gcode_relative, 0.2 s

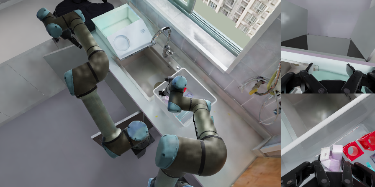R 323 316 781, 4 22 -97, 84 -54 -9, 50. L 36 976 898, 33 -18 -93, -5 98 -20, 88. Camera -132 8 1928, 26 34 -91, 80 -60 0

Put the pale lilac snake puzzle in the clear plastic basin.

T1 G91 G1 X-0.8 Y-1.1 Z-7.3 A0.0 B0.0 C0.0 S9.8
